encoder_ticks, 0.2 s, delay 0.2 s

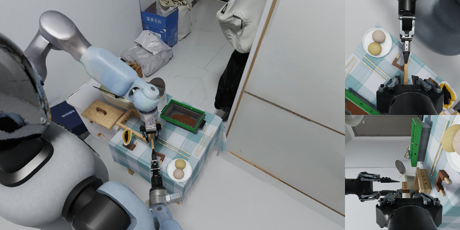R joints -66 35 -31 107 123 17 -37, 341 -57 117, 77 64 0, 0 0 -100, 20. L joints -50 -79 94 -101 -33 26 54, 374 -28 145, -1 1 -100, -65 76 1, 30. Camera -26 -387 1001, 53 33 -78, 52 -86 0
1298,2441,1695,3267,3450,2241,1630,20,1475,1144,3117,904,1676,2345,2663,30

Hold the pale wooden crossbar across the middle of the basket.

1298,2441,1695,3267,3450,2241,1630,0,1510,1150,3110,909,1710,2355,2662,28
